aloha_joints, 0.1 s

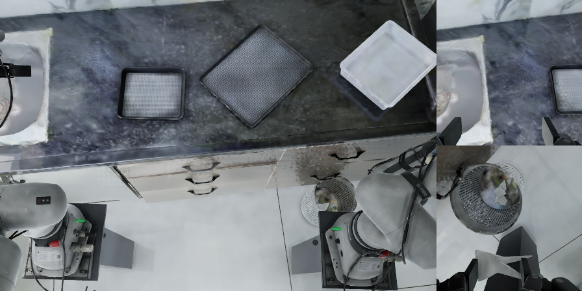R joints -49 66 -2 -140 -20 193 3, 176 -631 -241, -13 21 -97, -58 -81 -10, 50. L joints 7 -64 5 -163 -2 128 12, 349 518 406, 49 -1 -87, -2 -100 0, 89. Camera -148 -22 1326, 32 0 -95, 3 -100 1
[0.125, -1.118, 0.082, -2.851, -0.029, 2.229, 0.202, 0.99, -0.853, 1.154, -0.038, -2.444, -0.341, 3.364, 0.058, 0.56]

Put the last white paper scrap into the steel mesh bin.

[0.125, -1.118, 0.082, -2.851, -0.029, 2.229, 0.202, 1.00, -0.890, 1.337, 0.015, -2.287, -0.262, 3.393, 0.136, 0.13]
